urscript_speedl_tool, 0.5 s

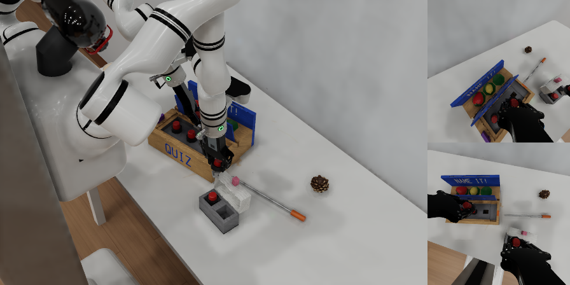R 8 867 820, 5 99 16, 79 6 -61, 32. L -48 875 1004, 37 93 4, 8 1 -100, 32. Camera 1032, 0 70 72, 100 0 0

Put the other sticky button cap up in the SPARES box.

speedl(in_tool([-0.071, 0.094, 0.008, -0.20, -0.02, 0.44]), a=5) # right
rq_move(255) # right
speedl(in_tool([0.018, 0.040, 0.070, 0.01, 0.00, -0.01]), a=5) # left
rq_move(255) # left
